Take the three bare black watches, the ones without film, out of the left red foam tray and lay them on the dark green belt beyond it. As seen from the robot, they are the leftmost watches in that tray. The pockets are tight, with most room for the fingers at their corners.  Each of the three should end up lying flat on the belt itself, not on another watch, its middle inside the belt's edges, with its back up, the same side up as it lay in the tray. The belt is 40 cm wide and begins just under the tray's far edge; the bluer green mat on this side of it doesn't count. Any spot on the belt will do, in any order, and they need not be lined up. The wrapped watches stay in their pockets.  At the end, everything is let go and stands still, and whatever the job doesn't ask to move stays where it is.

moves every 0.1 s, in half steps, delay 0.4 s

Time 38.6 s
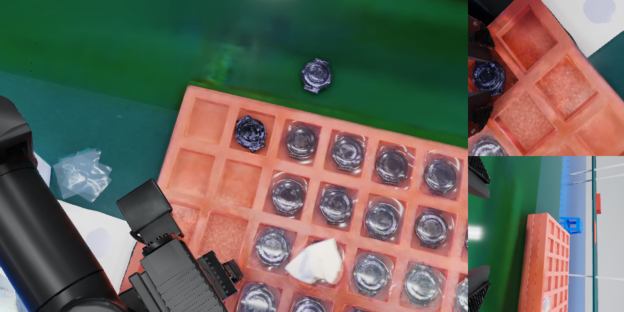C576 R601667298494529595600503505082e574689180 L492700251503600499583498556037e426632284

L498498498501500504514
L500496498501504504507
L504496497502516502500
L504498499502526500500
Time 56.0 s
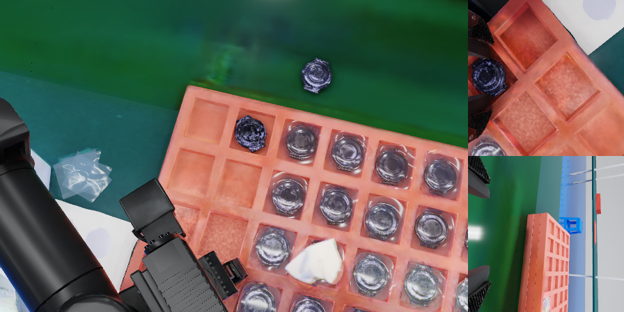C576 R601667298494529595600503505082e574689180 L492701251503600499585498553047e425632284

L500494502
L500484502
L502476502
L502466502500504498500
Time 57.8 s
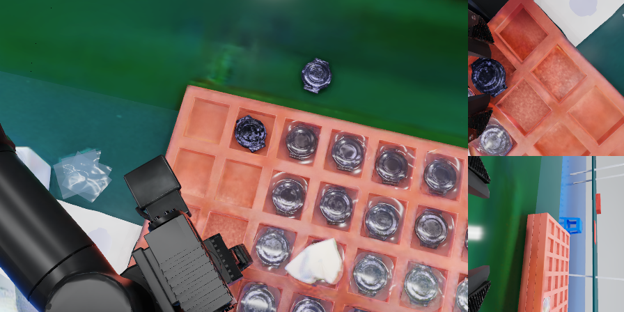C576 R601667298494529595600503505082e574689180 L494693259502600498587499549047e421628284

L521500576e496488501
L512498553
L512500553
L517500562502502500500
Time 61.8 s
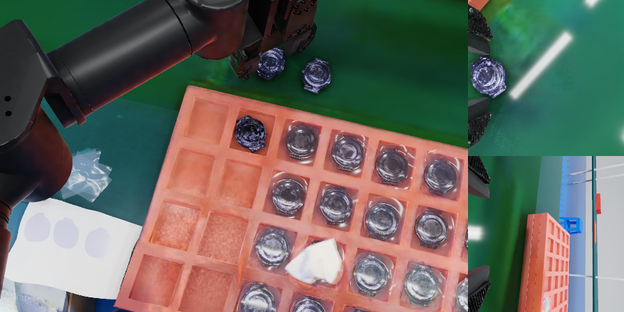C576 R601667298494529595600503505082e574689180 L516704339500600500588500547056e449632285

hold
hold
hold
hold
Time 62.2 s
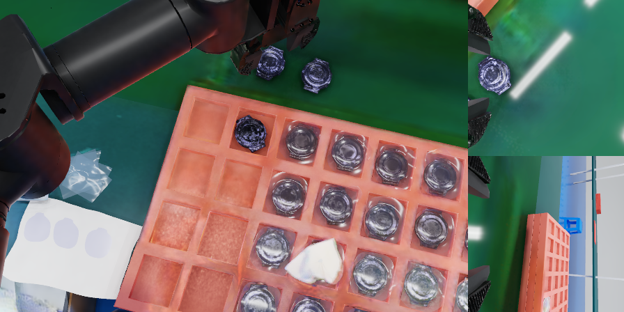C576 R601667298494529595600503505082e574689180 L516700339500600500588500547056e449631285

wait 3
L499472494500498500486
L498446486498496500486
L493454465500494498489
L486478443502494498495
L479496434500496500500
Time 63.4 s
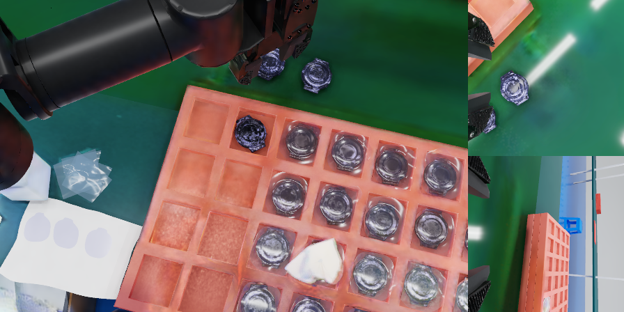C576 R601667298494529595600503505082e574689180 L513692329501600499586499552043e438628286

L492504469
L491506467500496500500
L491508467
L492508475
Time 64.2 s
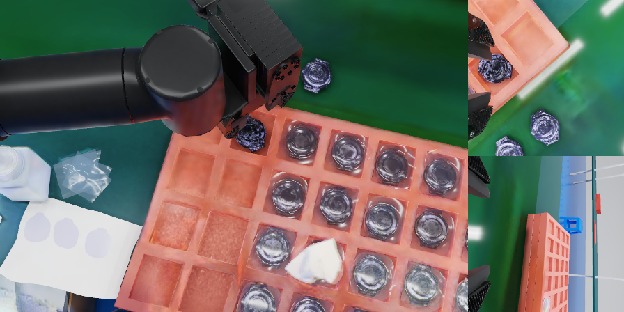C576 R601667298494529595600503505082e574689180 L509693312502600498583499556042e427629285

L497518496
L497518496
L500516498500498502500
L500510500
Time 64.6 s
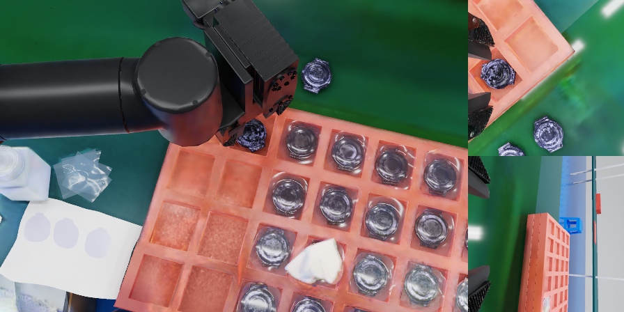C576 R601667298494529595600503505082e574689180 L508694310502600498582499557042e426630285

L502504500
hold
hold
hold
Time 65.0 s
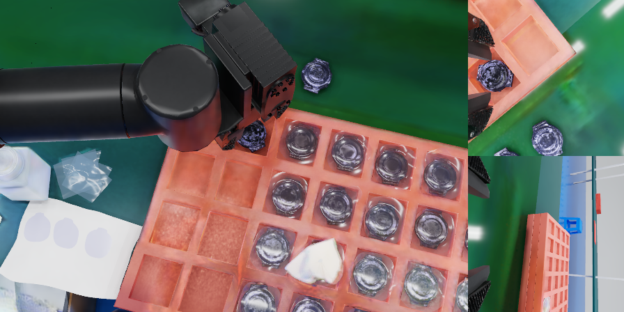C576 R601667298494529595600503505082e574689180 L508696310501600498582500558042e426631284

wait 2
L500508498
L500514498
L500518498
L500516498
L500510500
L500508500
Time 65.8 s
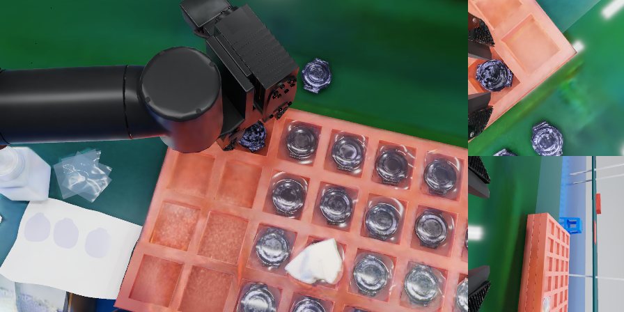C576 R601667298494529595600503505082e574689180 L508698309501600498582500558042e426631284

L502508500
L502506500
hold
hold
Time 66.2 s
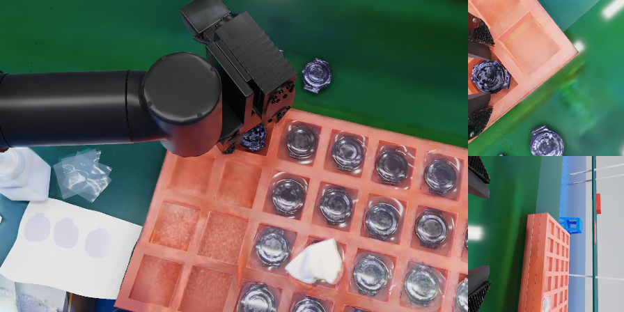C576 R601667298494529595600503505082e574689180 L508700309501600498582500558042e426632284

L504504501
L504504501
hold
hold
hold
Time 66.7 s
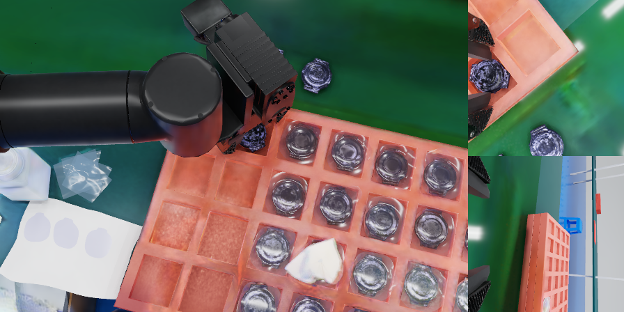C576 R601667298494529595600503505082e574689180 L508701309501600498582500558043e427632284

L504504501
L509506505
L507506503
L507504503
L504504501
L504504501
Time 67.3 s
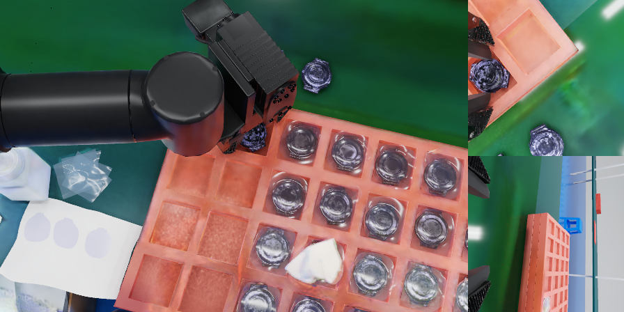C576 R601667298494529595600503505082e574689180 L508701310500600498582501558044e427632284

L504502501
L504502501
L504500501
L504498501
L504494501
L502488500
L502490500
L500492500
L500494502
L500494502
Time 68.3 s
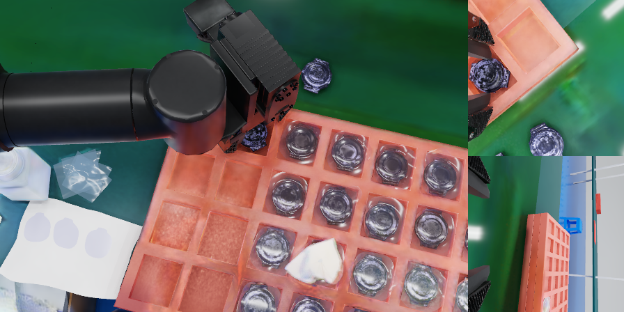C576 R601667298494529595600503505082e574689180 L509700310501600498582500558043e427632284

L500496502
L500496500
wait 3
L498500500
L496502499
L498506498
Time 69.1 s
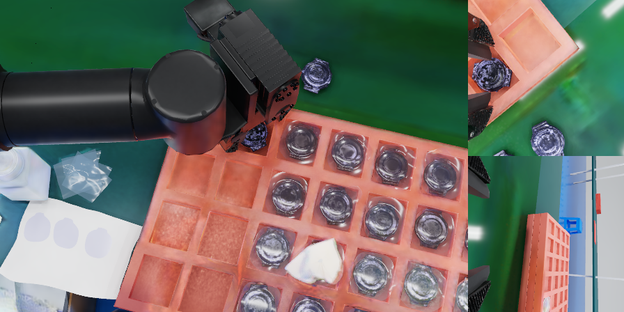C576 R601667298494529595600503505082e574689180 L509699310501600498582500558042e427632284

L500510500
L500510500
L498508500
L500504500
L500504502
L500504502
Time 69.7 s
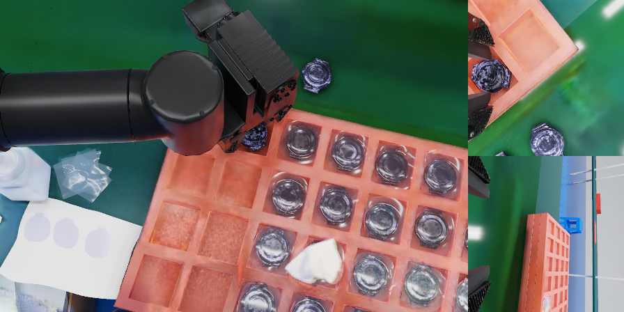C576 R601667298494529595600503505082e574689180 L508700310501600498582500558042e427632284

L500504500
hold
hold
hold
L504504501
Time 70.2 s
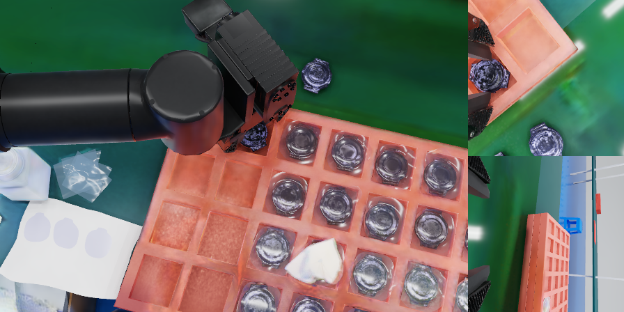C576 R601667298494529595600503505082e574689180 L508701310501600498582500558042e427632284

L507504503
L506504501
L504502501
L504502501
hold
L502500502
hold
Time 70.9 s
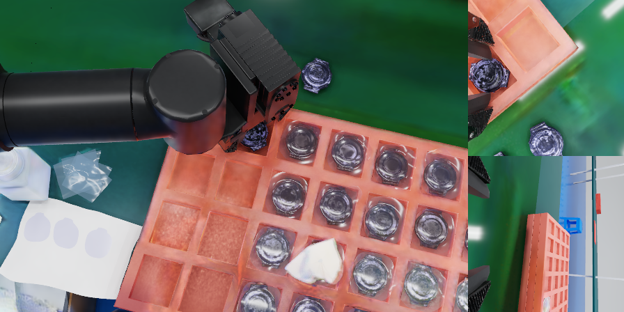C576 R601667298494529595600503505082e574689180 L509701310501600498582500558043e428632284

L502498502
L502496502
L502492500
L500488500
L500490500
L498492500
L498494500
L498494500
L498494502
L498494502
L498496500
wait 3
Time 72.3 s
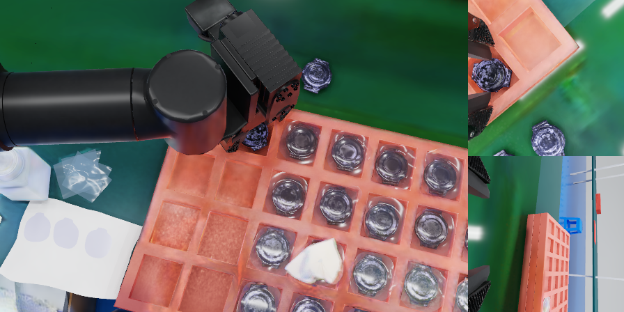C576 R601667298494529595600503505082e574689180 L509700310501600498582500557042e428632284

hold
L498500500500500498511
L498500498500500498511
L498504498500500500508
L499510496
L500514498
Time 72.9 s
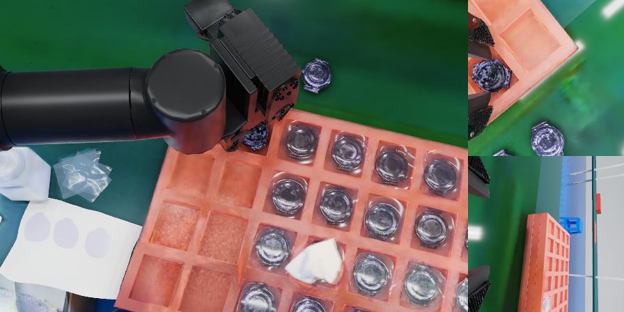C576 R601667298494529595600503505082e574689180 L509699310501600498582500558044e427632284

L500514498
L500510498500500500495
L500508500500500500495
L502508502
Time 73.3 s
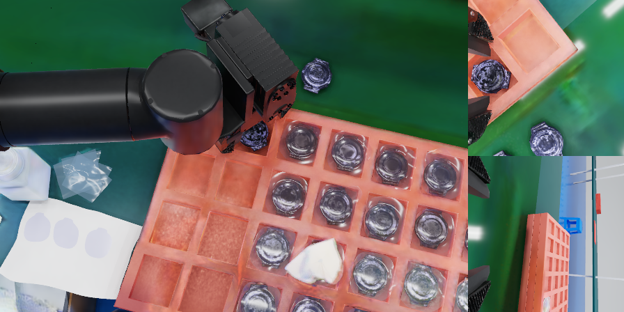C576 R601667298494529595600503505082e574689180 L508700310502600498582500558052e427632284

L505508503
L499508504
L495508505
L492508503
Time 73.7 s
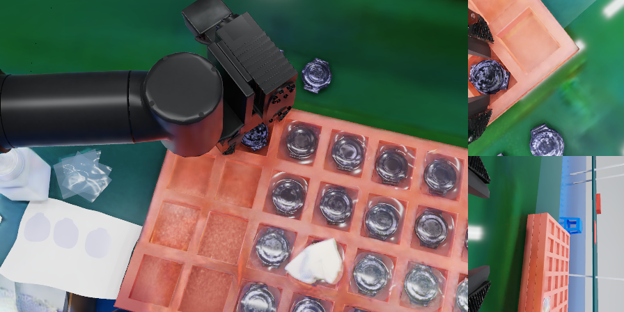C576 R601667298494529595600503505082e574689180 L509701310502600498582500558048e427633284

L490508501
L492506497
L493506493
L497506492
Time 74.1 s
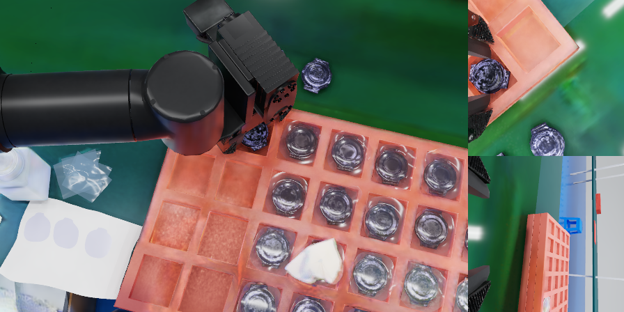C576 R601667298494529595600503505082e574689180 L509701310502600498582500557047e427633284

L501508492
L503508493
L505508495
L500506498
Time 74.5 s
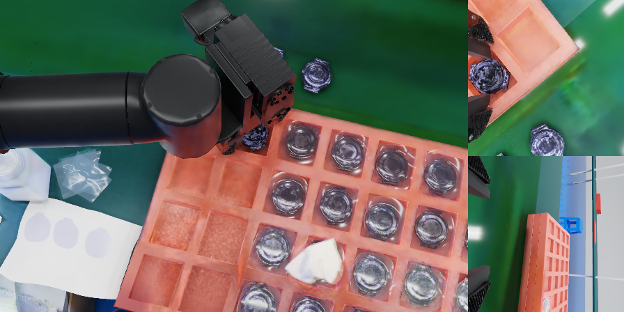C576 R601667298494529595600503505082e574689180 L508701310502600499581499558047e426633284

L496506499
L496506499
L498506498
L498506498
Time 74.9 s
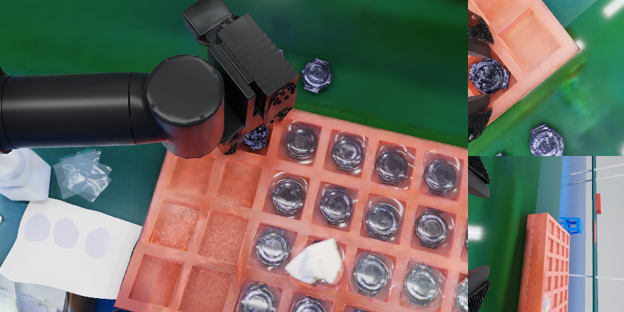C576 R601667298494529595600503505082e574689180 L509701310502600499581499558047e427633284

L498506498
L498506498
L498506498
L498506498
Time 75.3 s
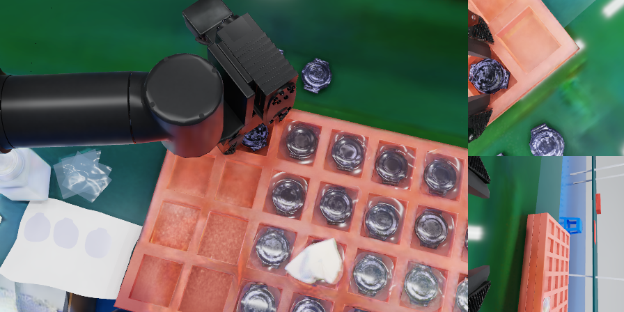C576 R601667298494529595600503505082e574689180 L509701310502600499582499558047e427633284

L498506498
L498506498
L498506498
L498506498
L498506498
L498506498
L496506501500500500495
L494506503500500500495
L498508498500500500495
L501508494498500500508
L499508496
L498506498
L498500500
L500492500
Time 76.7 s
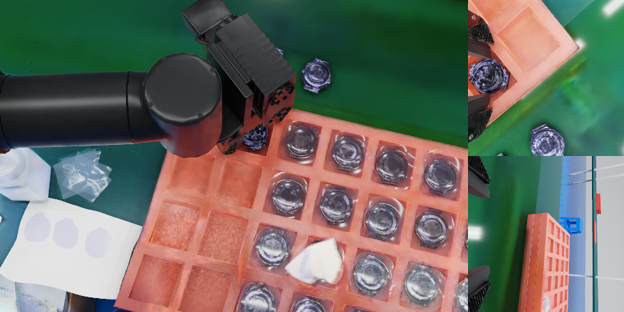C576 R601667298494529595600503505082e574689180 L509701310502600499582499557046e426633284

L500482500
L500474502
L503460504502504500500
L503452504502510500500
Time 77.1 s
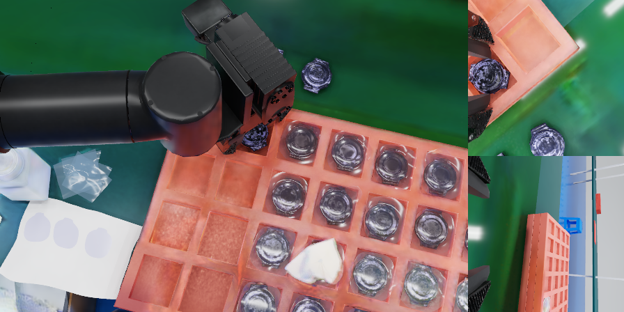C576 R601667298494529595600503505082e574689180 L508701310502600498582499557046e426633284

L503466504502508498500
L501484504
L500496502
L502496502
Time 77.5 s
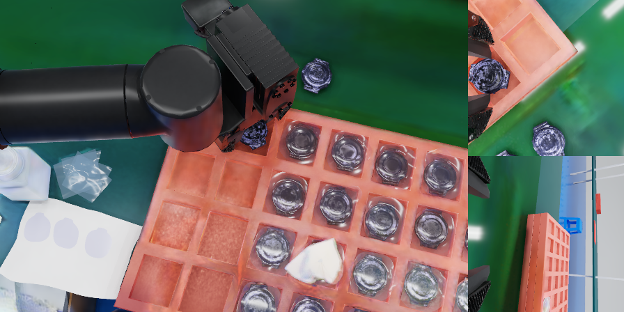C576 R601667298494529595600503505082e574689180 L508695309501600497584500555046e426631284

L502496502
L502496502
L502496502
hold
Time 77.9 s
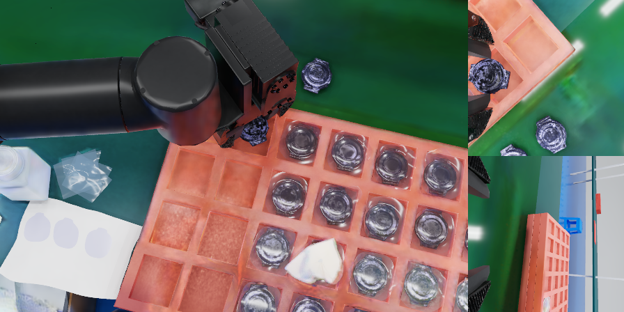C576 R601667298494529595600503505082e574689180 L508694310502600498584499554046e426629285

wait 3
L495500519
L487500538
L480500559502500502500
L477500568
L483500549
L485500549500502500500
L482500559
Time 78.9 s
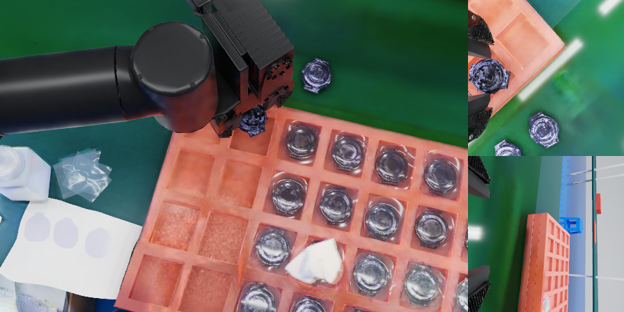C576 R601667298494529595600503505082e574689180 L507693316502600498585499553046e426629285

L479498566502500502500
L481502563
L481506565
L478510558500500502500
